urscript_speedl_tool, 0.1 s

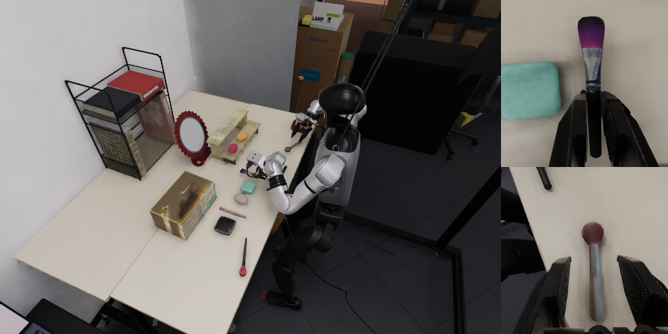R 220 917 1104, -55 66 -51, -68 1 74, 41. L 24 932 874, -46 82 35, 45 -13 88, 12. Camera 974, 0 71 70, 100 0 0

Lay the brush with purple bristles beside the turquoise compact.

speedl(in_tool([0.000, 0.000, 0.000, 0.00, 0.00, 0.00]), a=5) # right
rq_move(130) # right
speedl(in_tool([-0.017, 0.019, 0.044, 0.11, 0.02, -0.11]), a=5) # left
rq_move(255) # left
